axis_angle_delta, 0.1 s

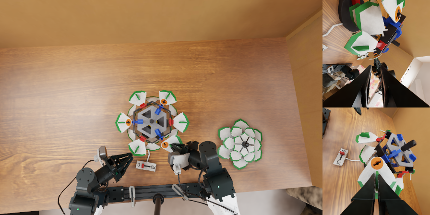R 222 -88 220, 39 69 -61, 89 -11 45, 5. L 190 90 232, 50 -80 -34, 58 2 81, 19. Camera 271 -28 1115, 12 -2 -99, -4 -100 1

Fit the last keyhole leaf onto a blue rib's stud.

right position: 0.2 0.0 0.0; rotation: 0.90 -0.39 -0.21 0.1; gripper: 0.0
left position: 0.0 0.0 0.0; rotation: 0.17 -0.85 0.49 0.1; gripper: 1.9
